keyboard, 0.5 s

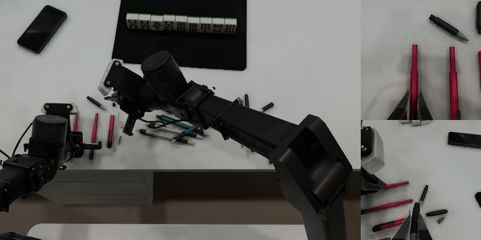R -142 745 352, -79 57 24, 28 -2 96, 9. L -258 834 288, 1 82 57, 100 -1 -1, 10. Camera 850, 0 93 37, 100 0 0

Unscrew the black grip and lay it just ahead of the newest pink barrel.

R> a29 f14 w6 e5 j1 x9 L> a6 r33 s28 k4 z14
